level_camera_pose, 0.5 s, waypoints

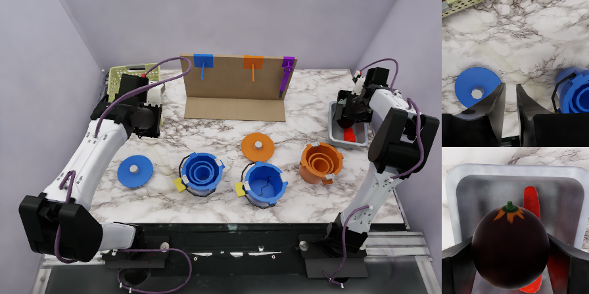R 486 793 576, 8 87 49, 98 1 -18, 74. L -206 659 430, 10 82 56, 98 1 -18, 15. Camera 852, 0 87 49, 100 0 0
R622698394508587549598501482074 L448665357510582556598501482015

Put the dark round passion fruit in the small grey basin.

R623697395509586550598500481033 L448665357510582556598501482014
